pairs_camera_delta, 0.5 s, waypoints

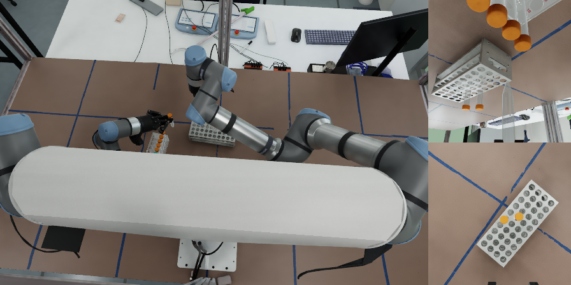R -65 -175 1248, 0 42 91, 51 78 -36, 36. L -212 -111 1323, 67 -23 70, -60 -73 34, 15. Camera 1394, 0 -42 -91

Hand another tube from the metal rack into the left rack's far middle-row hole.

R: grip=-1 | L: position x=-79 y=+22 z=+5 rotation rx=+0.0 ry=-1.6 rz=-3.5 grip=-15
